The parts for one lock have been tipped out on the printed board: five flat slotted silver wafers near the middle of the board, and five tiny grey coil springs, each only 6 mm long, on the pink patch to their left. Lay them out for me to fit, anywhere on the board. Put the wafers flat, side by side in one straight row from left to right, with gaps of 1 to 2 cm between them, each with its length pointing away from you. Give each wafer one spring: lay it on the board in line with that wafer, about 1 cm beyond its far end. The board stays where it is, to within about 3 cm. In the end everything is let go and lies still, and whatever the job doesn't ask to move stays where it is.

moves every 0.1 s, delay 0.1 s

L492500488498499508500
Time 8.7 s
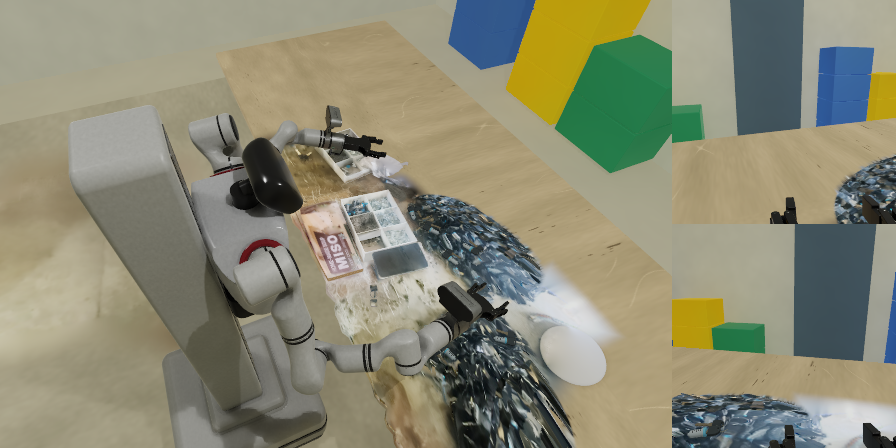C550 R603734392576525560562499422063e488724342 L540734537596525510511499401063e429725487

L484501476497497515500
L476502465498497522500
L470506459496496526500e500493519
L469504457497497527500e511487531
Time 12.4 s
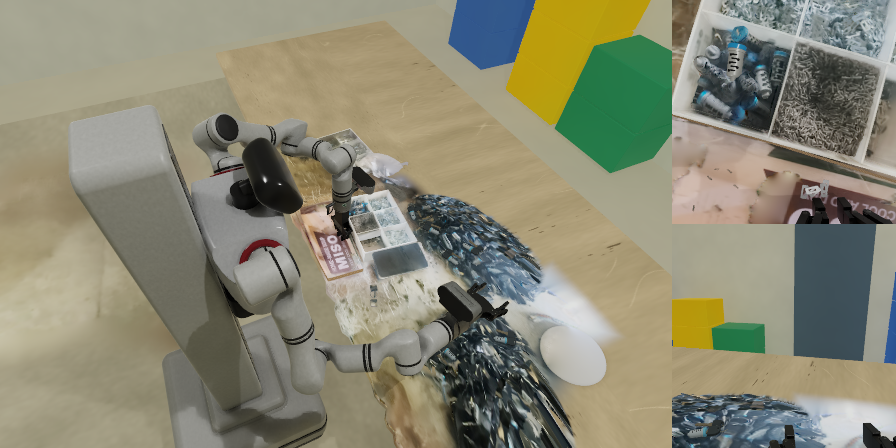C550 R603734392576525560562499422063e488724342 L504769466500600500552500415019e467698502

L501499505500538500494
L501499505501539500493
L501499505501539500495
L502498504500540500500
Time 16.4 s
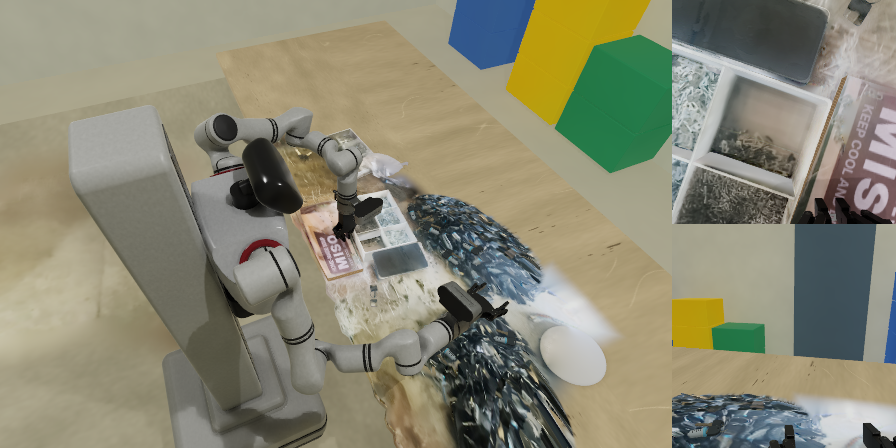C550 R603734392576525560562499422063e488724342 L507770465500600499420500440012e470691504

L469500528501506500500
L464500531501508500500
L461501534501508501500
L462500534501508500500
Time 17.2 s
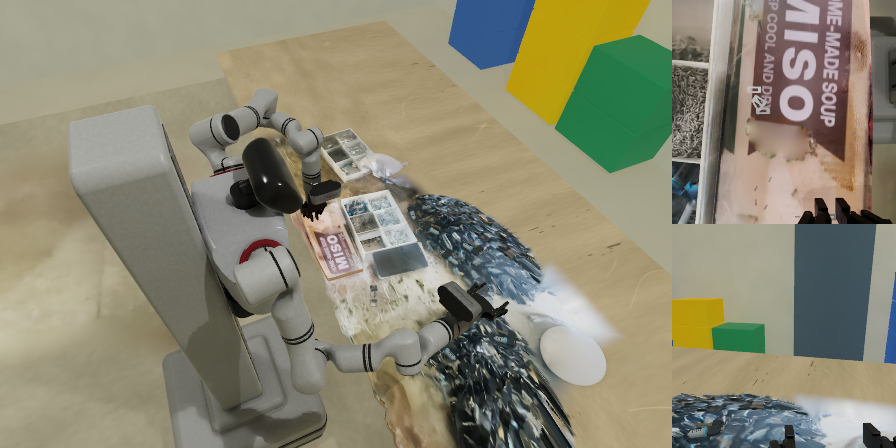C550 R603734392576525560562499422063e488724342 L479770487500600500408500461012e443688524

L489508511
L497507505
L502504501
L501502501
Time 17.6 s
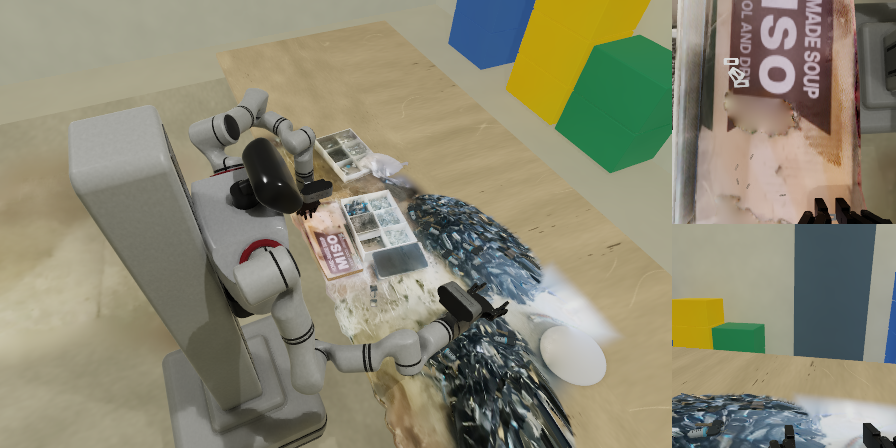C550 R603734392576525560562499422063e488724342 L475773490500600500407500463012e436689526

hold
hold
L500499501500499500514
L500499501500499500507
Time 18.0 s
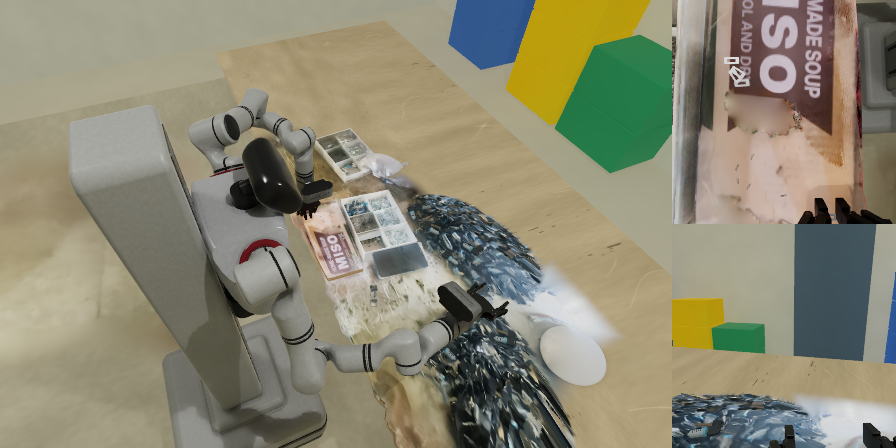C550 R603734392576525560562499422063e488724342 L475773490500600500407500463013e436689526

L500494501
L500489501
L513490492
L526493483
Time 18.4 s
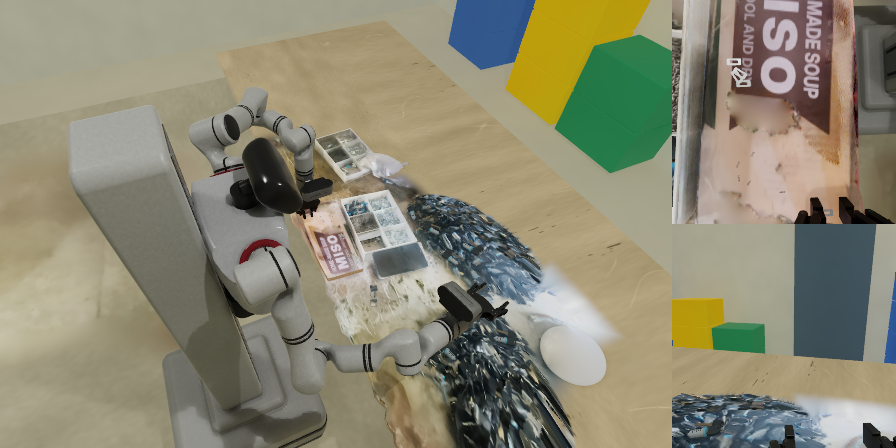C550 R603734392576525560562499422063e488724342 L476771490500600500407500462019e438688525

L540496472
L546497467
L550497463
L548497463
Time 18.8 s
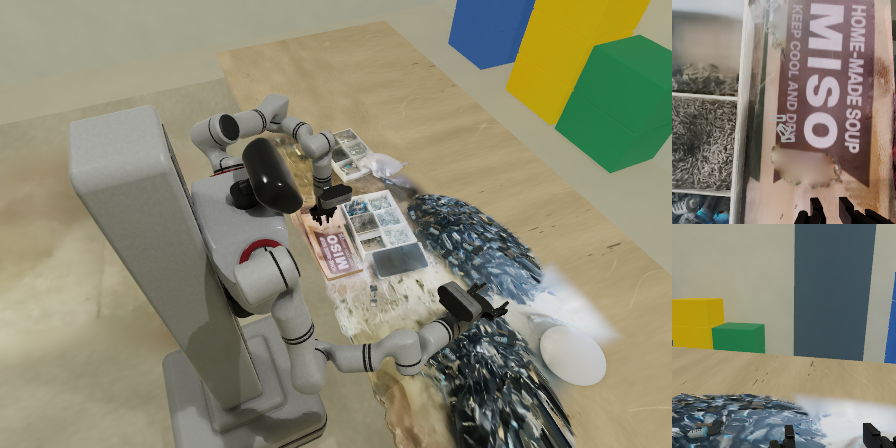C550 R603734392576525560562499422063e488724342 L492769480500600500408500462019e455689518

L538497471
L528497478
L514498488
L505499494
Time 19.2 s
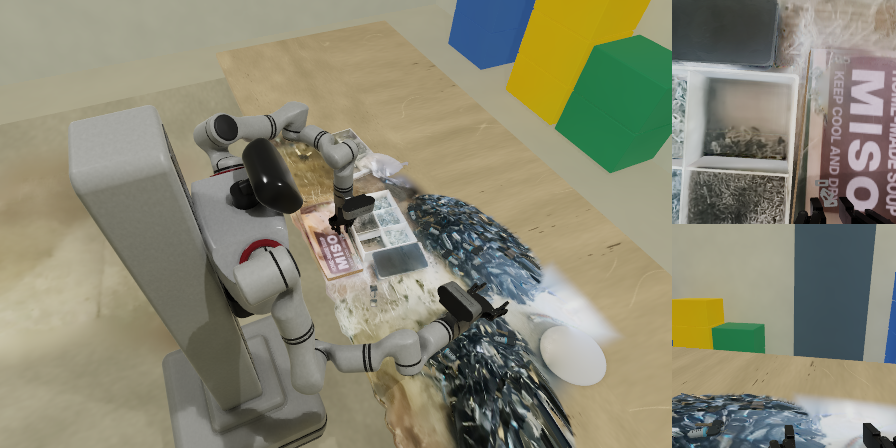C550 R603734392576525560562499422063e488724342 L506769470500600500407500462019e469689508

hold
hold
L503501494
L505503488
L505505488
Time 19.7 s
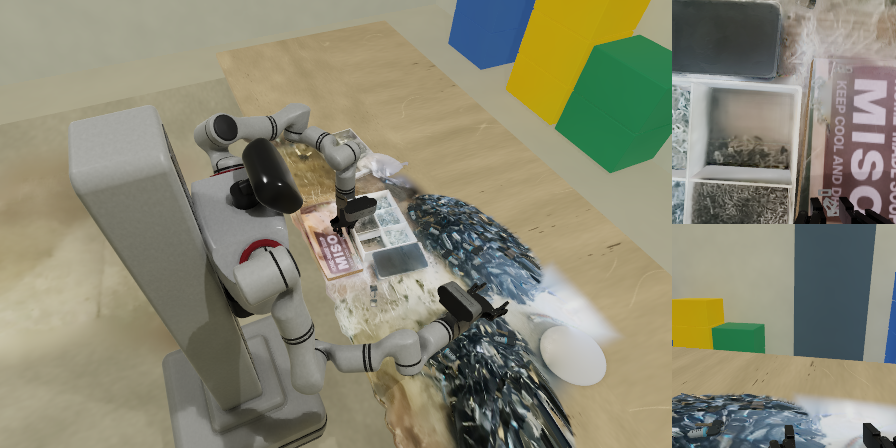C550 R603734392576525560562499422063e488724342 L507769468500600500407500462019e470689506

L503506492
L502506497
L501507498
L500507500
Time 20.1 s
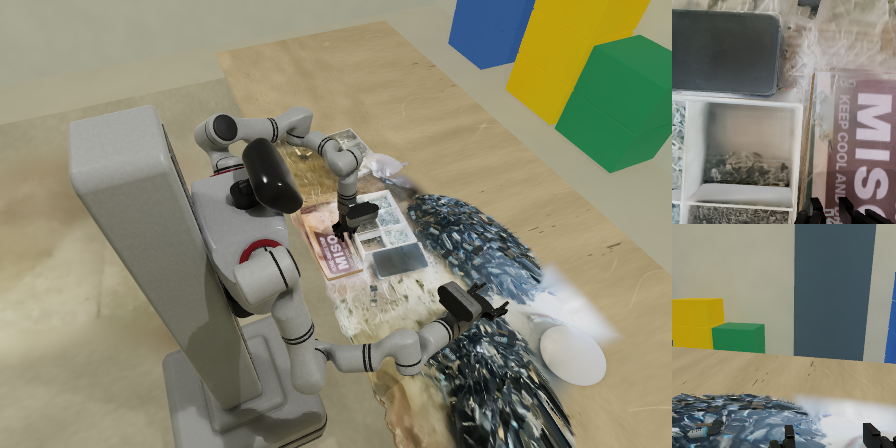C550 R603734392576525560562499422063e488724342 L508771466500600500407500462019e471690503

L499507500
L500504500500500500495
L500502500500500500495
L500501500500500500492
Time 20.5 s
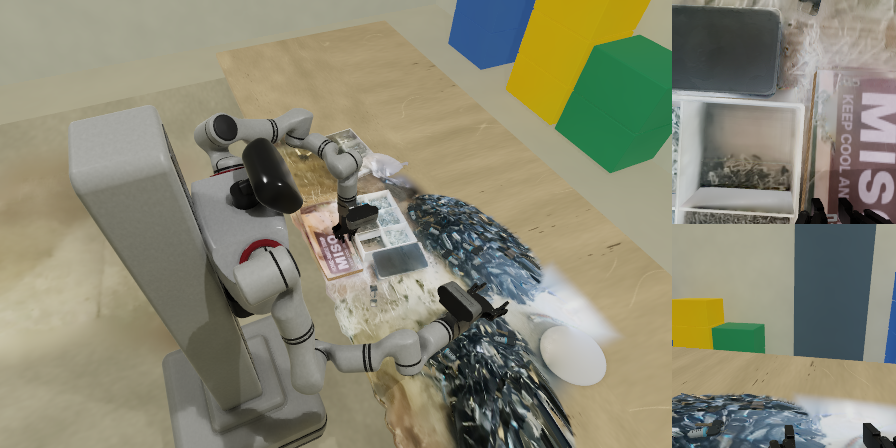C550 R603734392576525560562499422063e488724342 L508773466500600500407500463016e471691503

L500501500500500500494
L500500500500500500495
L500500500500500500495
L499500500500500500495
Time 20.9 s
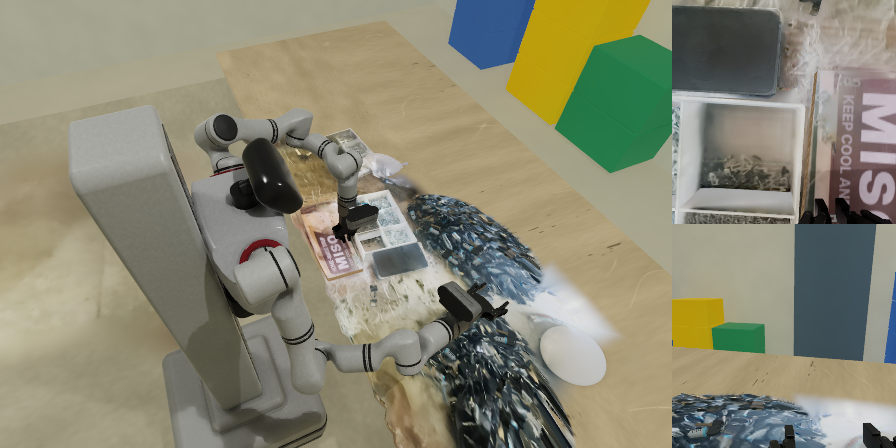C550 R603734392576525560562499422063e488724342 L508774466500600500407500463011e471691503

L499500500500500500495
L500500500500500500506
hold
hold
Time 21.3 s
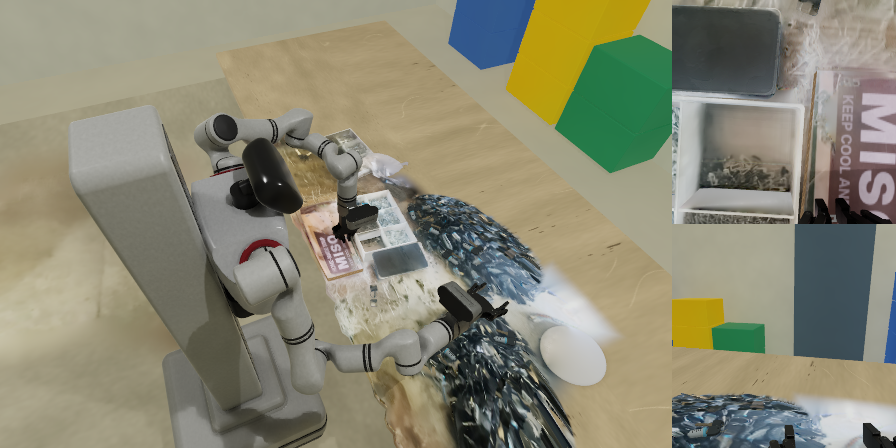C550 R603734392576525560562499422063e488724342 L508774466500600500407500463011e471691503

hold
L500495500
L500490500
L489489509
L476491517
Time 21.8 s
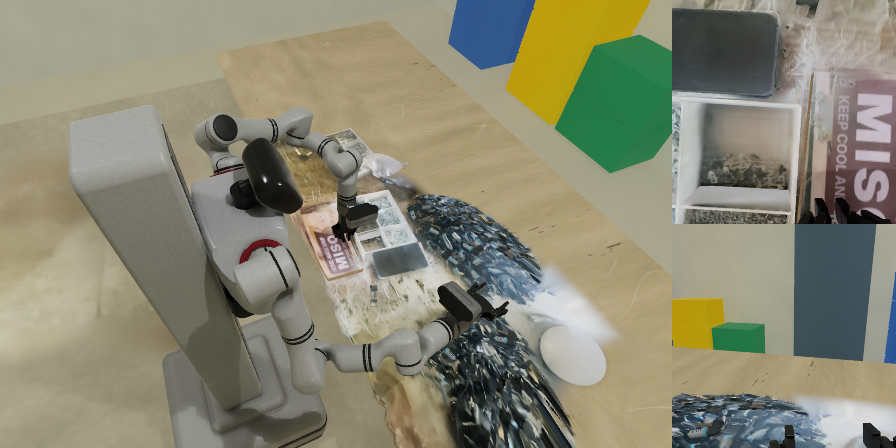C550 R603734392576525560562499422063e488724342 L507771466500600500407500463011e470691504

L461496528
L456499532
L452501535
L452500535
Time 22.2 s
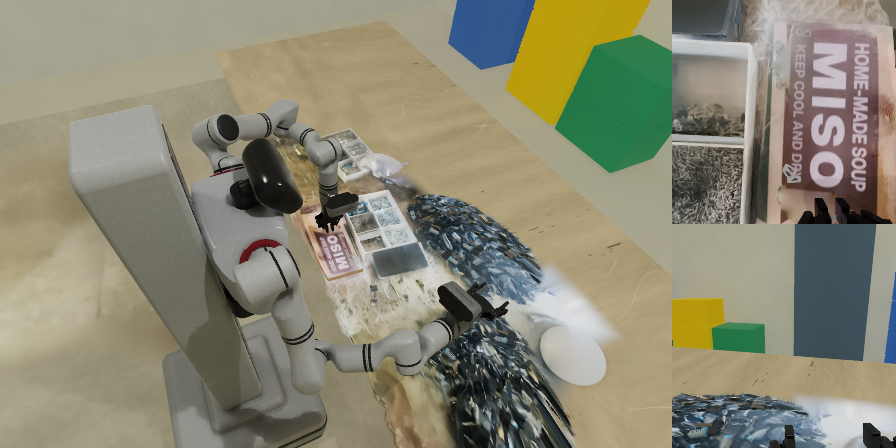C550 R603734392576525560562499422063e488724342 L492770475500600500407500464012e458691515

L462504528
L472508521
L487509510
L495508505
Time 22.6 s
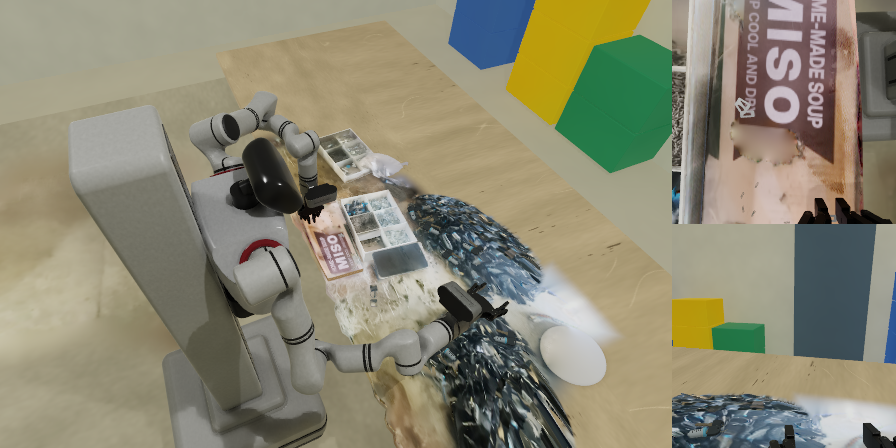C550 R603734392576525560562499422063e488724342 L478772485500600500407500463012e443690523

L501504501
hold
hold
hold
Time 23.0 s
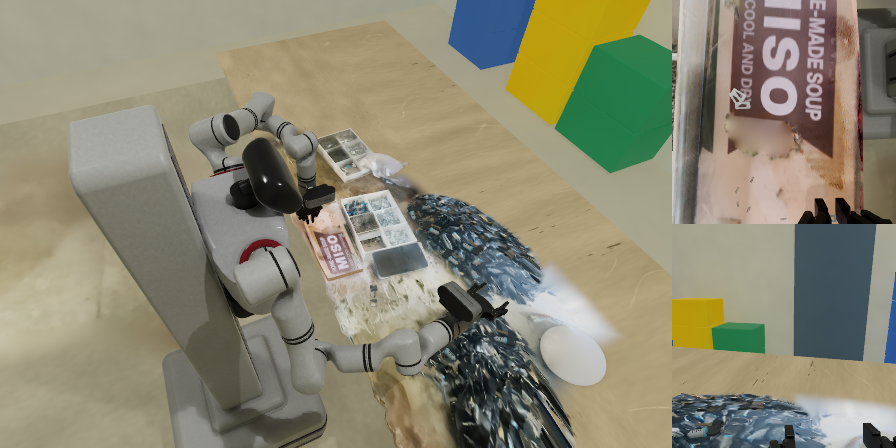C550 R603734392576525560562499422063e488724342 L477773486500600500407500463012e441691524

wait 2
L500499499500500500514
L500499500500500500507
L500494500
L502489501
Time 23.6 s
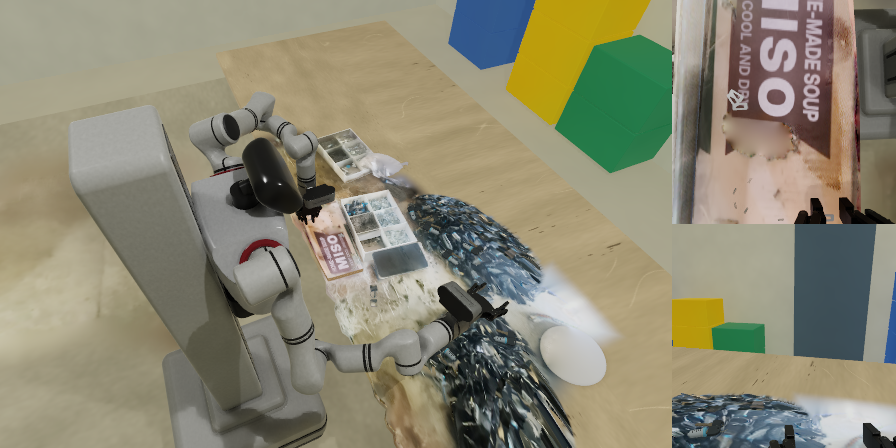C550 R603734392576525560562499422063e488724342 L477773485500600500407500463019e442691523

L512489495500494500492
L521493490500487500492
L533496482500481499495
L537497479500478500500
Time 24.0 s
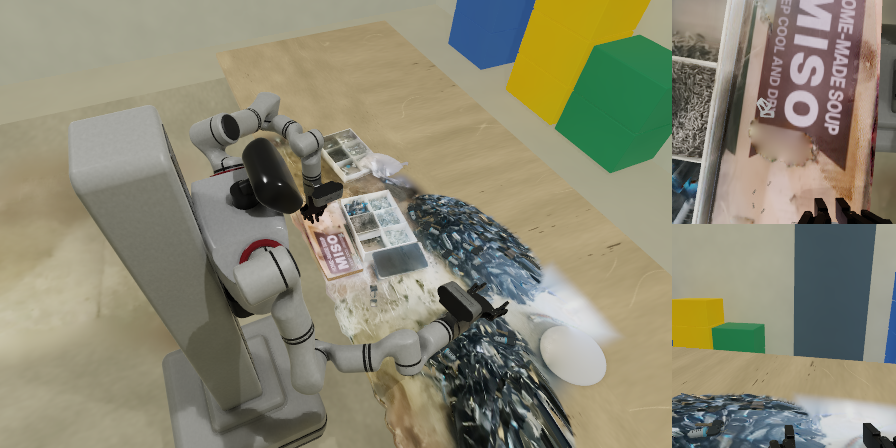C550 R603734392576525560562499422063e488724342 L483770483500600500414500450012e448690521

L541497477500477500500
L540497477500477500500
L532498481500482499500
L524498485500487499500
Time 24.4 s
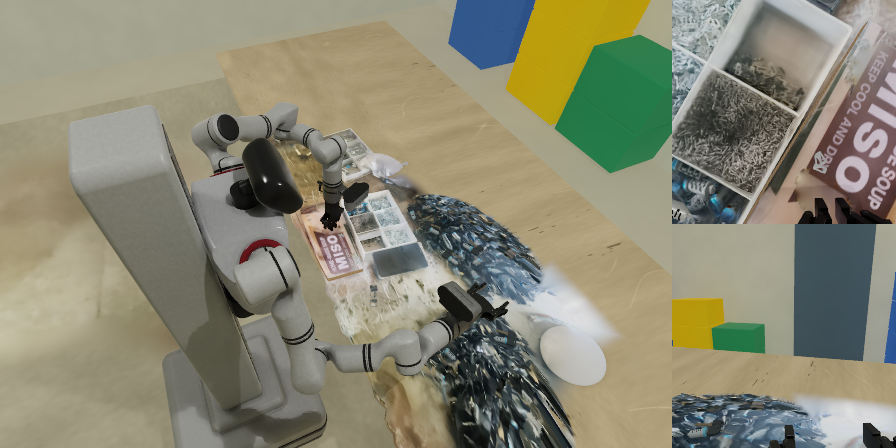C550 R603734392576525560562499422063e488724342 L498769475500600500435500424011e461693512

L512499493500494500500
L504498497
hold
hold
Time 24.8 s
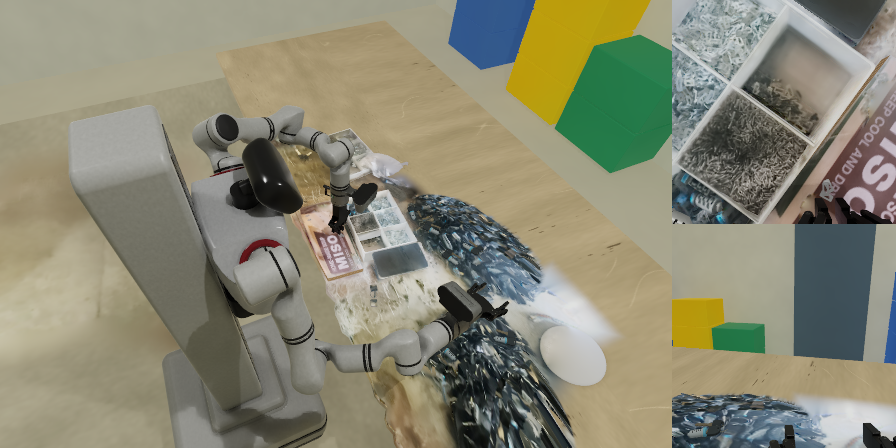C550 R603734392576525560562499422063e488724342 L503769472500600500442500419011e465693508

hold
L504502497
L508505494500499500500
L507507495
L505507497
L502508499
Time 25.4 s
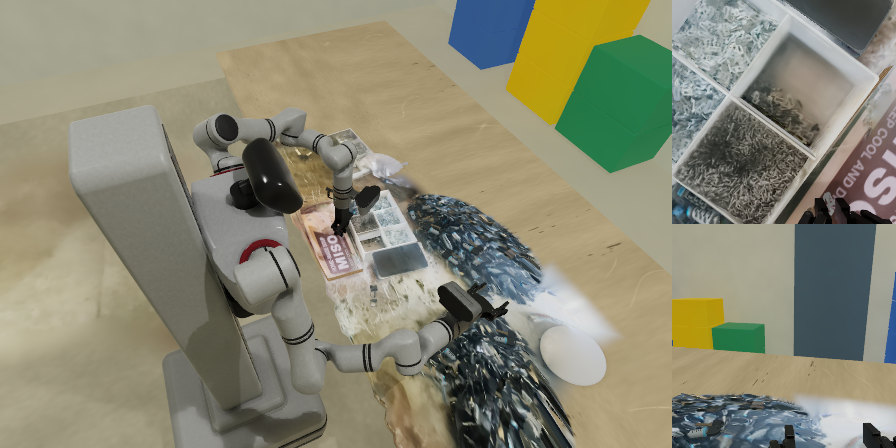C550 R603734392576525560562499422063e488724342 L505771471500600500443500418011e467693507

L501508499
L500505500500500500495
L500502501500499500495
L500501501500500500495
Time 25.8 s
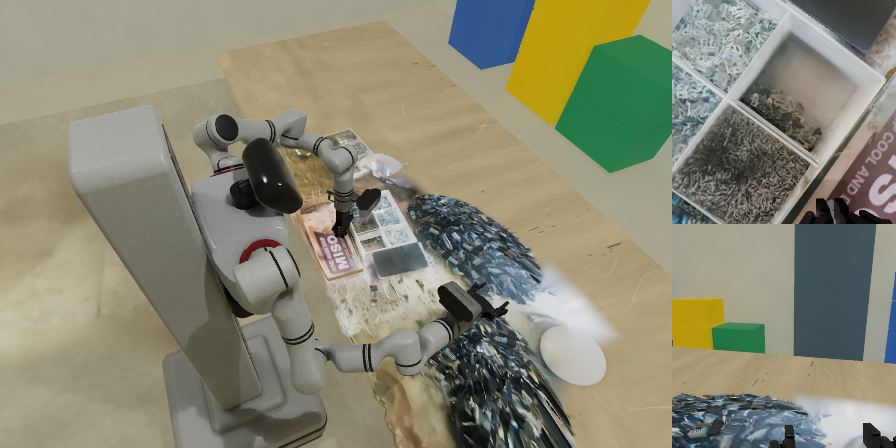C550 R603734392576525560562499422063e488724342 L505773470500600500443500418007e467694506

L500501501500500500495
hold
hold
L500500501500500500506
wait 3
L500495500
L500490500
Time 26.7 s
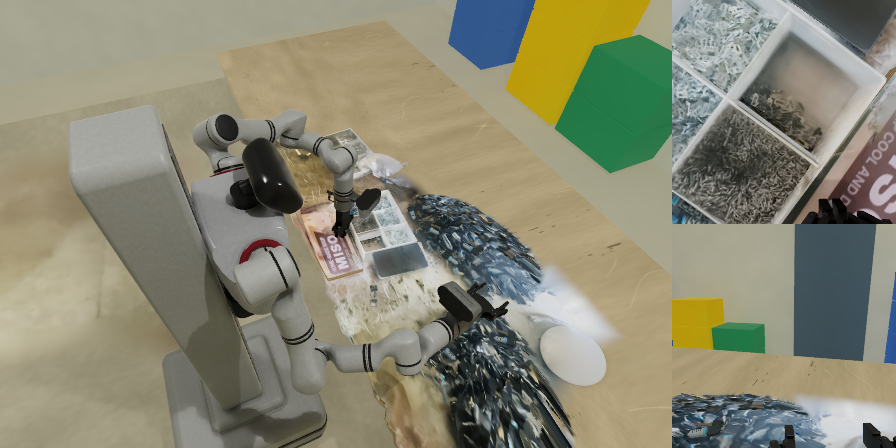C550 R603734392576525560562499422063e488724342 L505773470500600500443500418005e466694506

L489490505500488500500
L479493510500477500500
L466498517501467501500
L462499519500460500500
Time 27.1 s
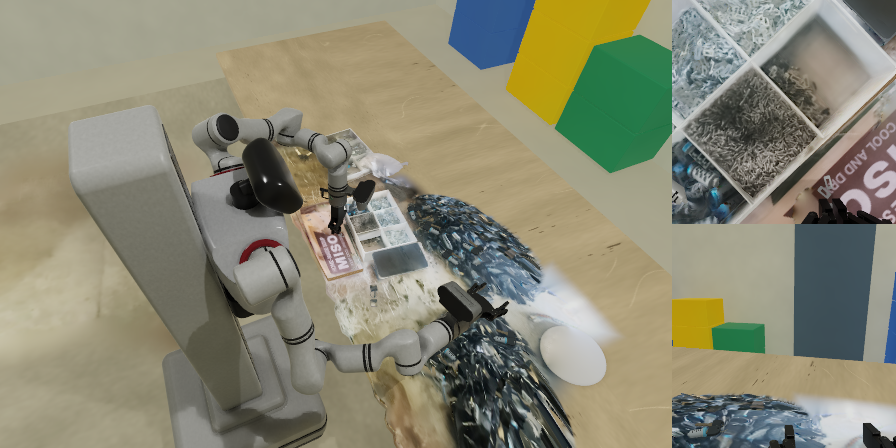C550 R603734392576525560562499422063e488724342 L499770473500600500464500407005e462695509

L458500521500459500500
L458500522500458500500
L466505517500467501500
L474509513500476501500
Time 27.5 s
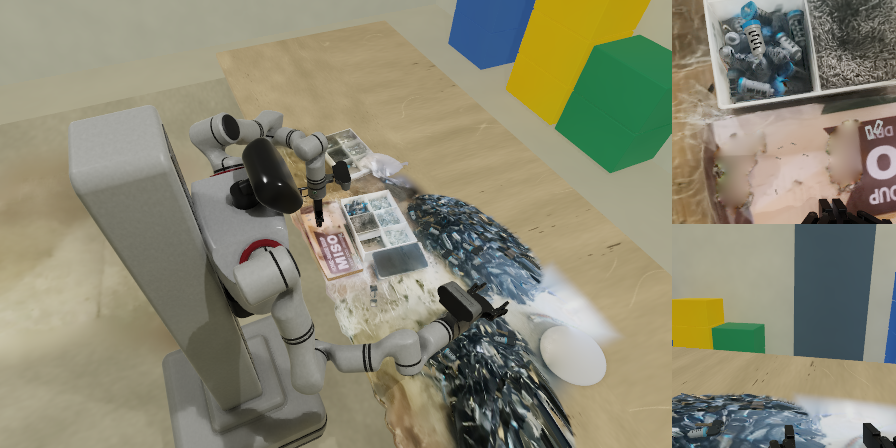C550 R603734392576525560562499422063e488724342 L483770480500600500522500403005e447701515

L488509506500488500500
L496508502500497500500
L501504499
L500501498
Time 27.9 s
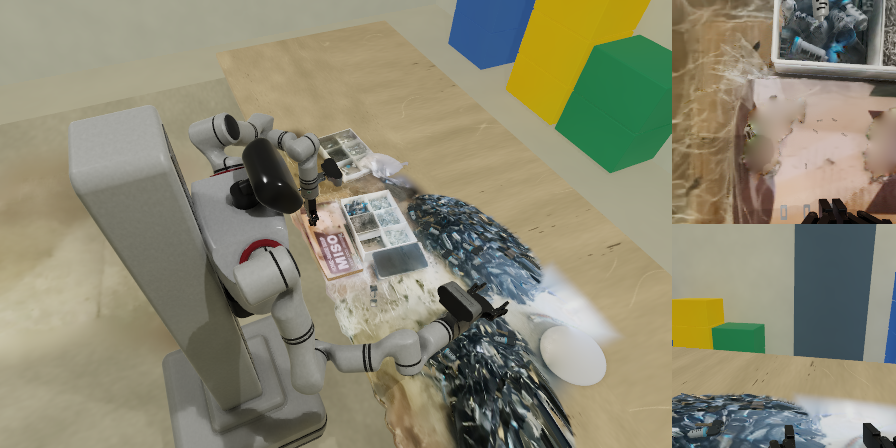C550 R603734392576525560562499422063e488724342 L479773483500600500537500407005e440704515

hold
hold
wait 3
L500499500500500500514
L500499500500500500506
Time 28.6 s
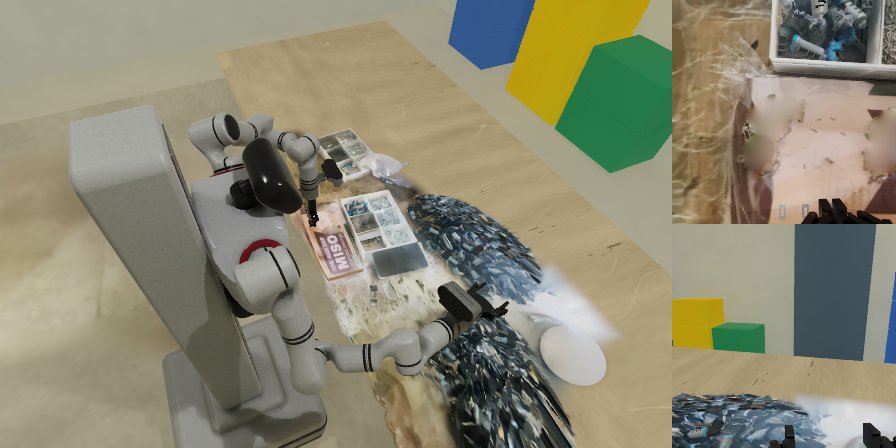C550 R603734392576525560562499422063e488724342 L479774483500600500537500407006e440704515

L500494500
L500489501
L514490493501510500500
L528493486501520500500
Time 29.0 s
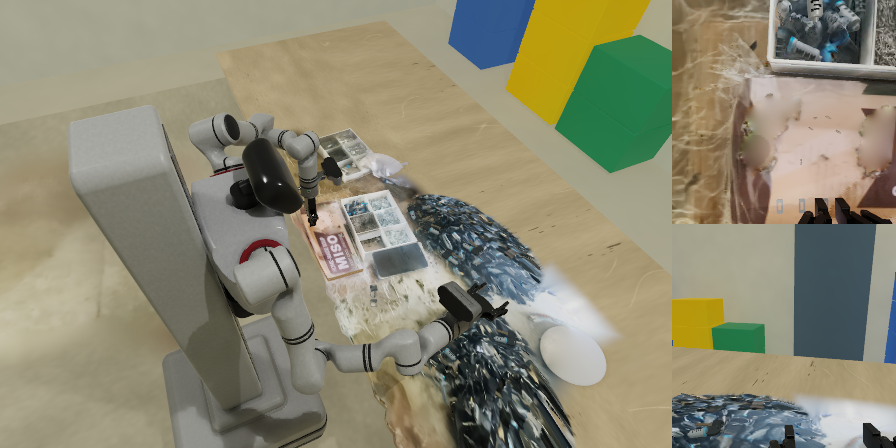C550 R603734392576525560562499422063e488724342 L479771482500600500535500406011e443703515

L544495475500529499500e548483487
L551496472500533499500e551481481
L545497475500528499500
L532498480500520500500
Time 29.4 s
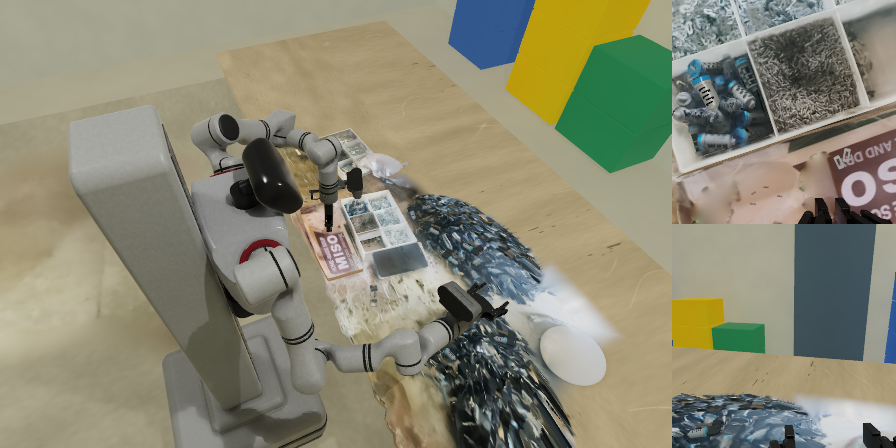C550 R603734392576525560562499422063e488724342 L496769474500600500495500400011e459698510

L515499490500510500500
L505499496
hold
hold
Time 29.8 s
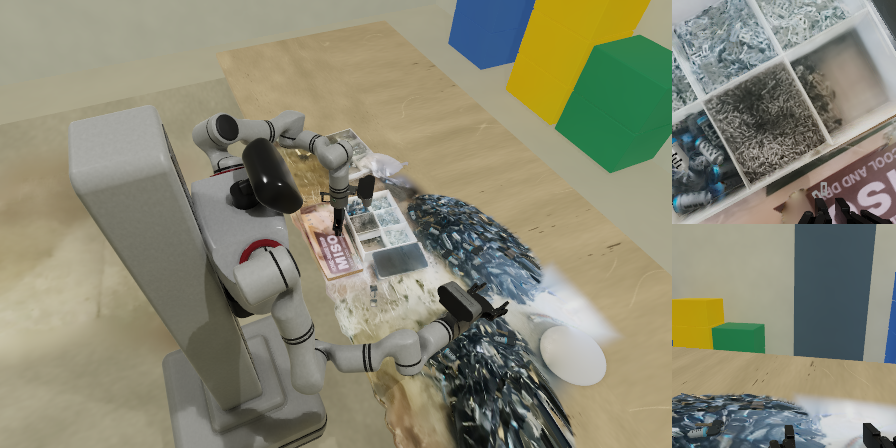C550 R603734392576525560562499422063e488724342 L502769470501600500482500402011e466695506

L508502499
L516504498500501500500
L516505497
L511506497
L505507498
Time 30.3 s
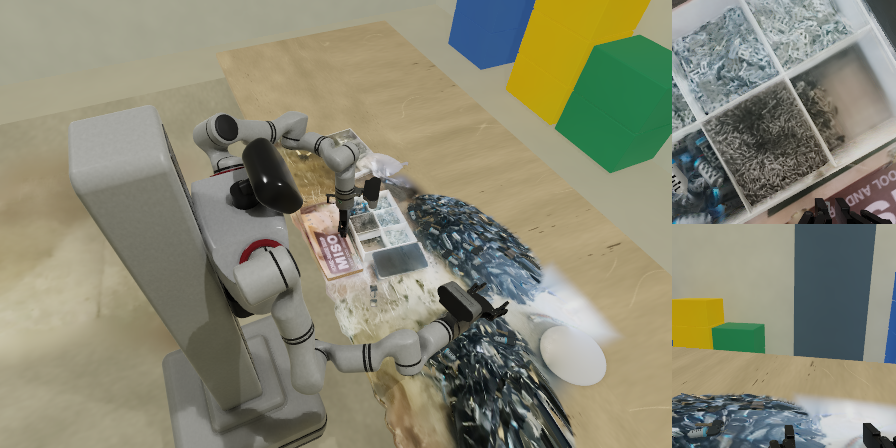C550 R603734392576525560562499422063e488724342 L507770469500600500481500402011e468695504

L502507499
L500507500
L500508501
L500505500500500501495
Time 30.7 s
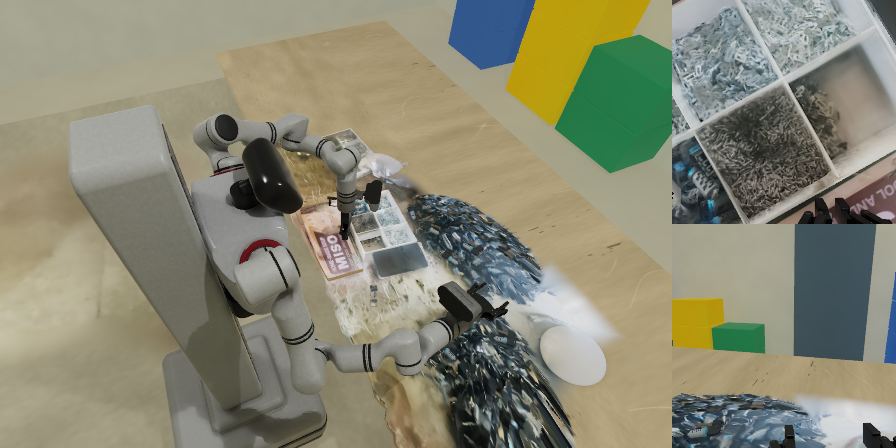C550 R603734392576525560562499422063e488724342 L508773469501600500481500402011e468696503

L500502500500500501495
L500501499499500500495
L500500500500500500495
hold
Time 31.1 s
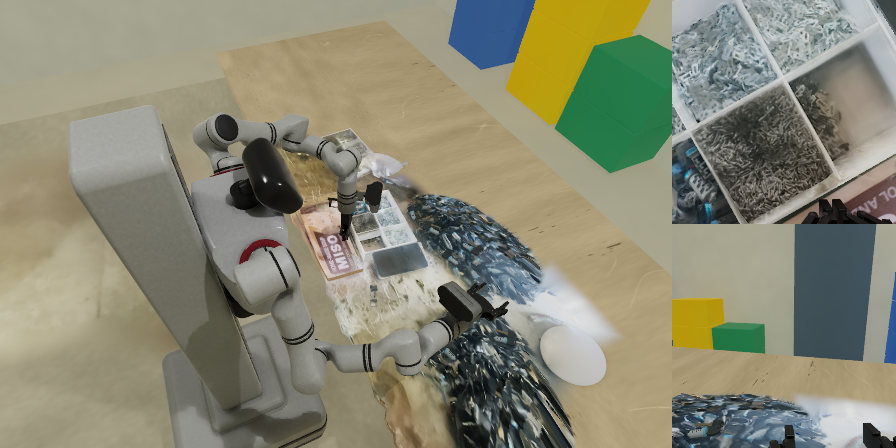C550 R603734392576525560562499422063e488724342 L508774469500600500481500402004e468696503

hold
L500500500500500500506
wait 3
L500495500
L500490500
L486489506500490499500
L472490513500480499500
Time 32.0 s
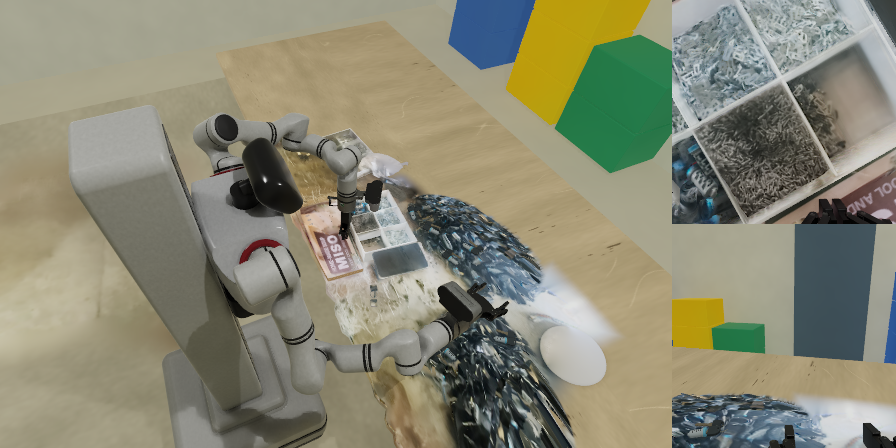C550 R603734392576525560562499422063e488724342 L507772469500600500484500401004e467696504

L455496522500472501500
L448499525500466500500
L454506522500472501500
L466510517500479500500
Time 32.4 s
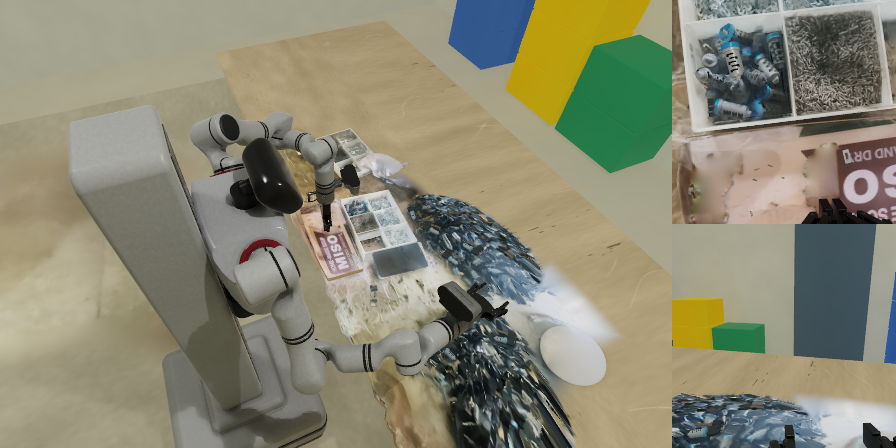C550 R603734392576525560562499422063e488724342 L489770475500600499524499403004e455700511

L484509509501489500500
L494508504
L501504501
hold
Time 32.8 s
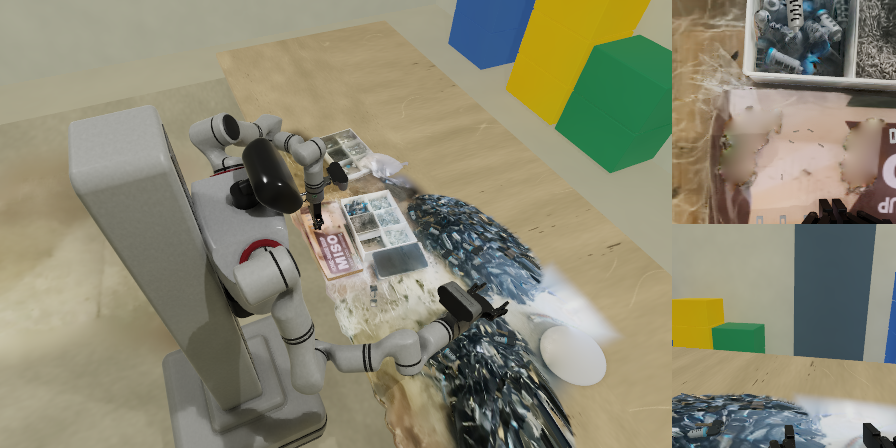C550 R603734392576525560562499422063e488724342 L483773479499600501537501407004e447704513

hold
hold
L501500500499500499514
L500499500499500499507
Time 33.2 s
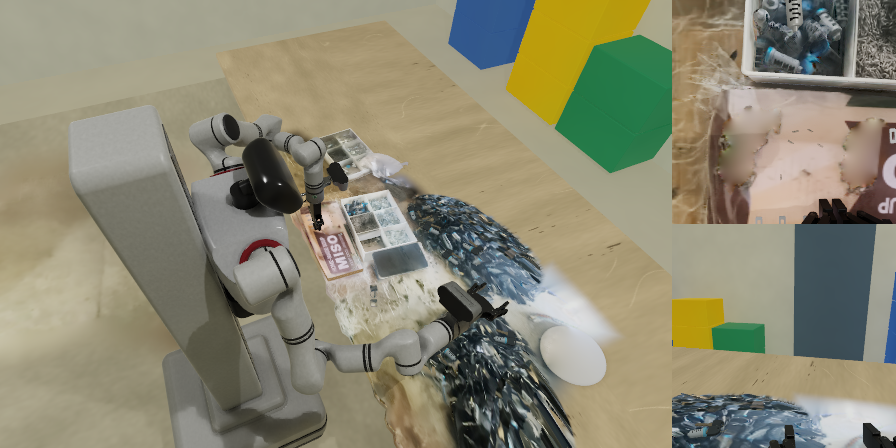C550 R603734392576525560562499422063e488724342 L483774479500600500537500407006e446704513

L500494501
L500490502
L512489494
L522491489500499500500
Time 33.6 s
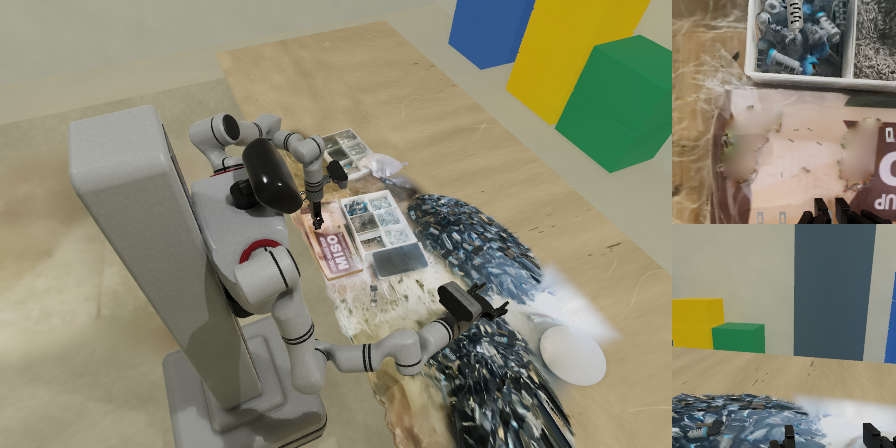C550 R603734392576525560562499422063e488724342 L484771479500600500538500407012e448703513

L533494482500498500500
L538496478500498500500
L533497480e529490484
L525497484499499499500e521491489
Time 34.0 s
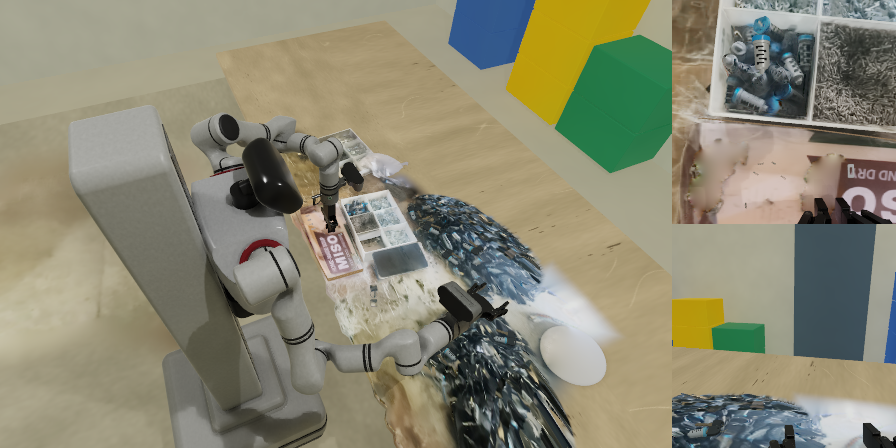C550 R603734392576525560562499422063e488724342 L496769473499600501541501409012e459701508

L512499492
L504499495
L501499498
L501499498
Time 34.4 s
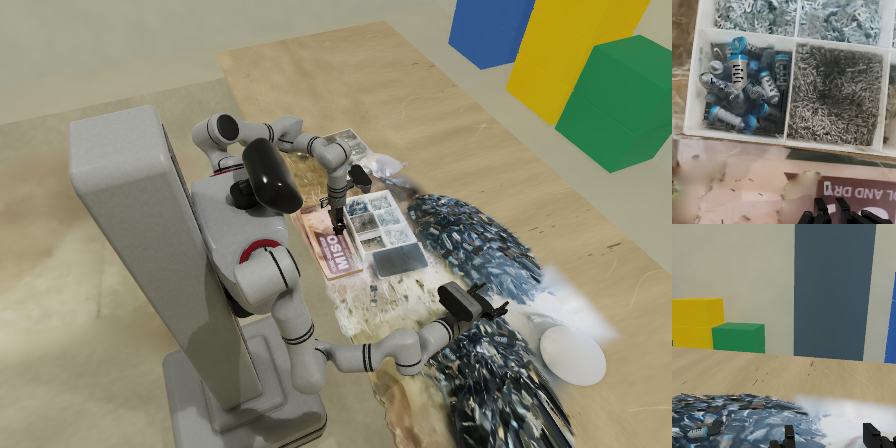C550 R603734392576525560562499422063e488724342 L500769471500600500542501409012e464699505

L500500498
L500500498
hold
L503504500
L506508501
L505510502
L503509501
L501508501
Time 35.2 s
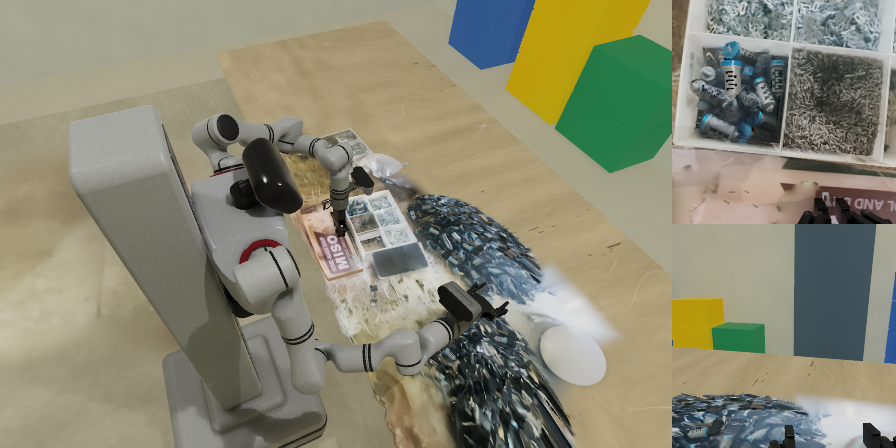C550 R603734392576525560562499422063e488724342 L502772471500600500541500409012e464699505

L500508501
L500505501500499500495
L500502501500499500495
L500501501500499500495
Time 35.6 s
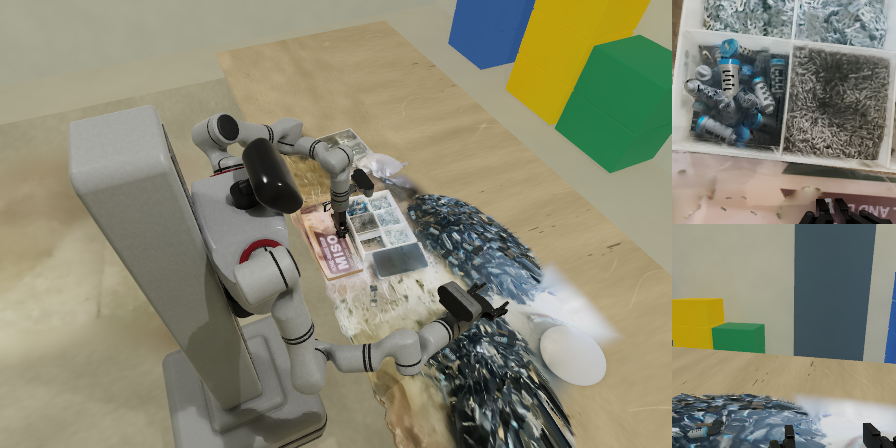C550 R603734392576525560562499422063e488724342 L503774471500600500542500409007e463700504

L500501501500500500495
L500501501500500500495
hold
L500500500500500500506
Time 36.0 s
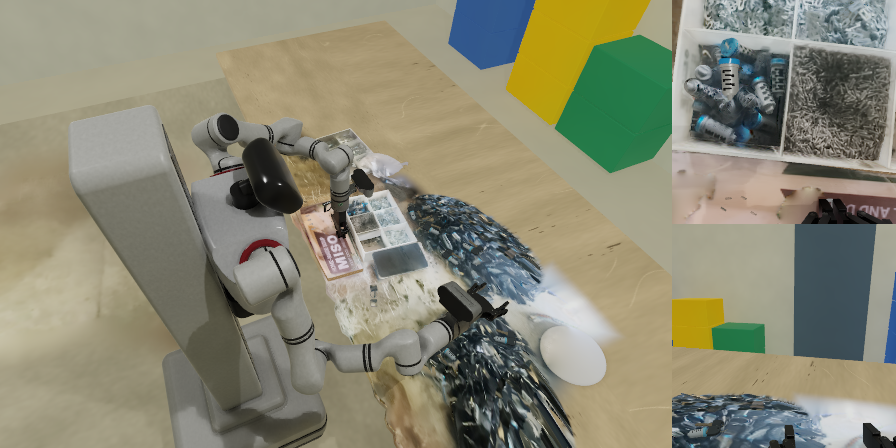C550 R603734392576525560562499422063e488724342 L503774471500600500542500409005e463700505

L500500500
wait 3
L500495500
L500490500
L488488502
L475490503501502500500
L460495505501503500500
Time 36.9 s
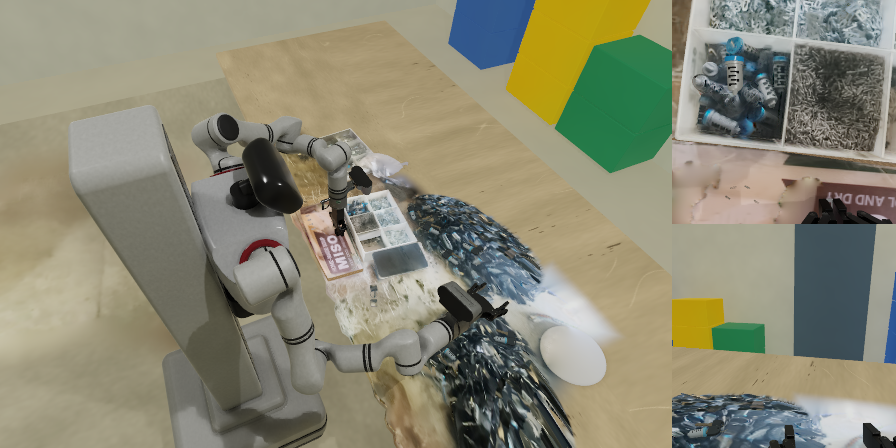C550 R603734392576525560562499422063e488724342 L500771471500600500541499409005e462700506

L454498505500504500500
L460505506
L470510505
L485510503
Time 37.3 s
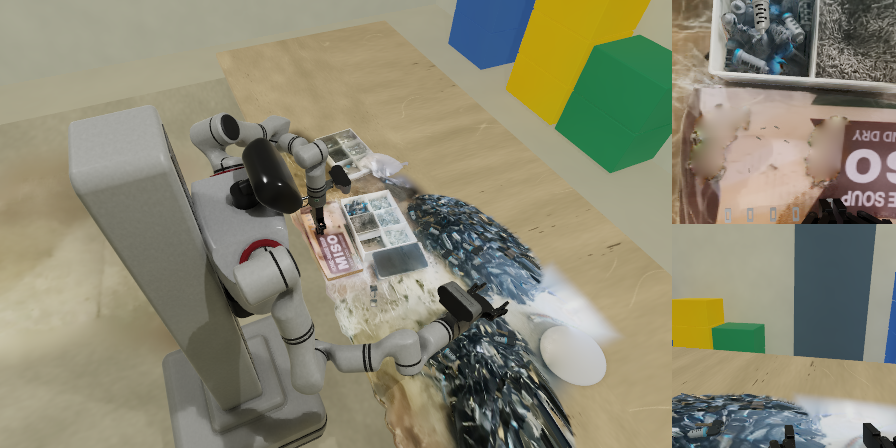C550 R603734392576525560562499422063e488724342 L484771472500600500538499407005e452703511

L495508501
L501503500
Le502497502
hold
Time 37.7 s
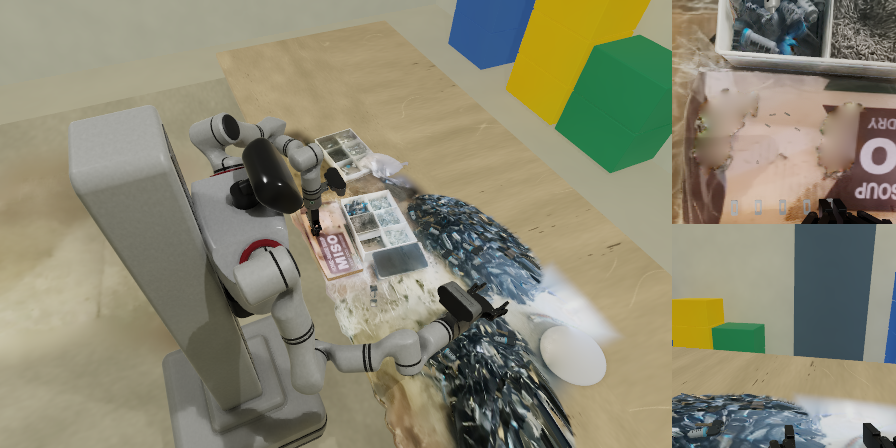C550 R603734392576525560562499422063e488724342 L482774472500600500538500408005e449704511

hold
hold
hold
L500499501500501500514
